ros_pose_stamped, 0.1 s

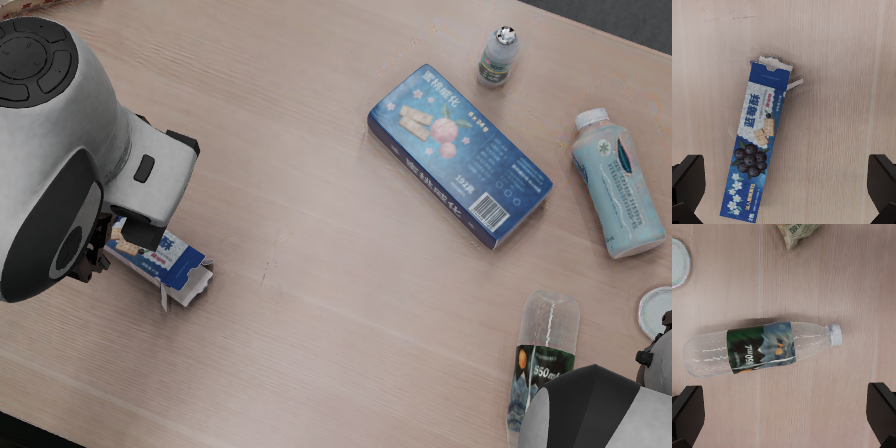R 321 -246 303, -2 1 -100, -100 -2 2, 85. L 324 248 296, -4 -1 -100, -100 2 4, 85. Camera 151 -25 1252, 24 9 -97, 34 -94 0
right_pose: {position: {x: 0.3208, y: -0.2458, z: 0.3033}, orientation: {x: 0.713, y: -0.701, z: -0.010, w: 0.006}}
right_gripper: {position: 0.0850}
left_pose: {position: {x: 0.3241, y: 0.2485, z: 0.2957}, orientation: {x: 0.701, y: -0.713, z: -0.012, w: 0.016}}
left_gripper: {position: 0.0850}

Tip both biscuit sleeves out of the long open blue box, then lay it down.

left_pose: {position: {x: 0.3267, y: 0.2550, z: 0.2900}, orientation: {x: 0.698, y: -0.716, z: -0.007, w: 0.021}}
